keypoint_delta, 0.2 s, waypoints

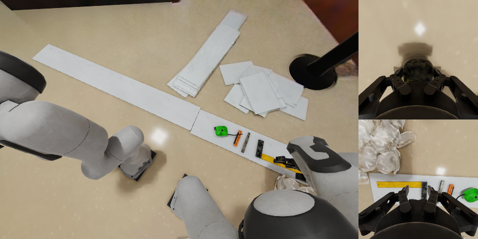R 552 666 -19, 0 100 0, -93 0 38, 55. L -631 810 117, 4 99 -13, 98 -1 21, 85. Camera 830, 0 94 33, 100 0 0

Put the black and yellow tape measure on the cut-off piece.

R501500500503500497495499501 L501500502505500500496500499
